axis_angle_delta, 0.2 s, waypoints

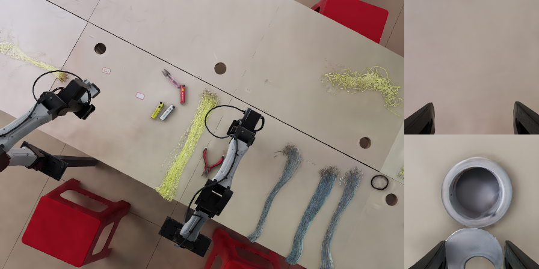R 493 -342 34, 18 0 -98, 0 -100 0, 47. L 298 259 95, 22 -6 -97, -26 -97 0, 65. Camera 290 -242 1523, 8 2 -100, 46 -89 2

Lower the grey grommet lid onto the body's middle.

right position: 0.6 -0.4 0.9; rotation: 0.10 -0.96 -0.25 1.7; gripper: 0.3
left position: 0.0 0.0 0.0; gripper: 6.6
